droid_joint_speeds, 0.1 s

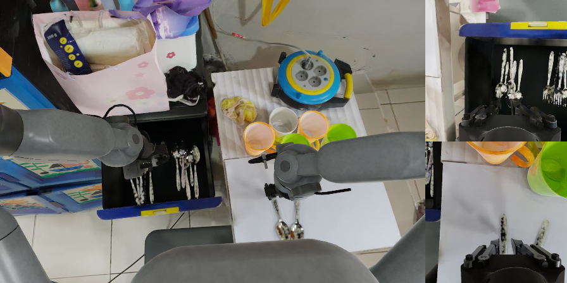R joints 66 50 -128 129 159 -15 40, 285 -210 31, 1 -1 -100, 15 -99 1, 23. L joints 117 74 -48 -113 1 -2 10, 421 104 39, 17 -25 -95, -9 96 -26, 19. Camera 102 -17 976, 36 -2 -93, -6 -100 0

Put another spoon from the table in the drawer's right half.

[-0.09, 0.00, 0.01, -0.03, -0.06, 0.05, 0.00, 0.73, 0.00, 0.00, 0.00, 0.00, 0.00, 0.00, 0.00, 0.77]
